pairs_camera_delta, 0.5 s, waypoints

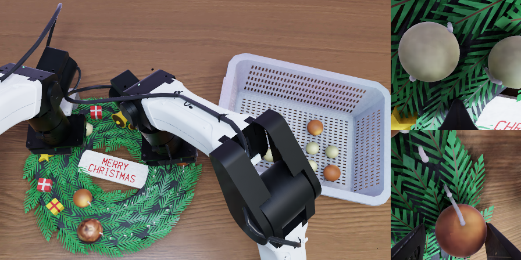R -33 57 841, 20 40 89, 98 -10 -17, 46. L -255 40 835, 0 44 90, 100 -6 3, 0. Camera 833, 11 -40 -91

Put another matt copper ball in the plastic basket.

R: position x=+2 y=-1 z=+8 rotation rx=-0.2 ry=+0.0 rz=+0.4 grip=-12 | L: position x=-4 y=+7 z=+10 rotation rx=-0.6 ry=-0.8 rz=+0.2
